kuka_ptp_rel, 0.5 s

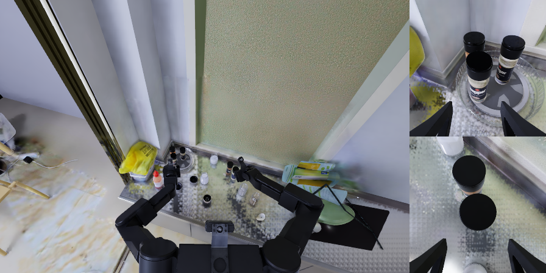R joints -61 41 83 -88 -74 -22 41, 544 -181 126, 52 25 -82, 43 -90 0, 63. L joints 38 -33 -57 85 55 46 -16, 593 243 130, 91 7 -41, 8 -100 1, 50. Camera -110 68 1275, 64 -2 -77, 0 -100 3

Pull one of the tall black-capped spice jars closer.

R: PTP_REL {A1 1.59, A2 -5.10, A3 0.69, A4 9.88, A5 0.42, A6 4.20, A7 -3.93}
R: GRIP(65.7)
L: GRIP(50.8)
